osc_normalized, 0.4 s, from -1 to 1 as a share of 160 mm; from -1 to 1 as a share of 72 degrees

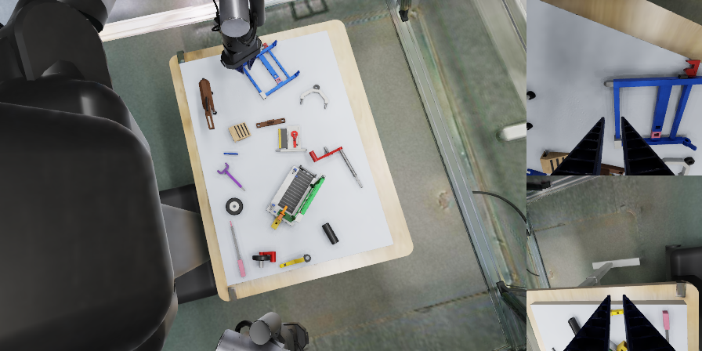R 205 -283 154, 19 -20 -96, -97 13 -22, 17. L 275 439 51, 2 -1 -100, 94 35 1, 23. Camera 211 -50 995, 4 16 -99, 97 -24 0

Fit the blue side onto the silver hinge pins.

[-0.004, -0.018, 0.007, -0.002, 0.001, 0.010, 0.69, -0.009, 0.035, -0.006, 0.002, 0.017, 0.002, 0.54]
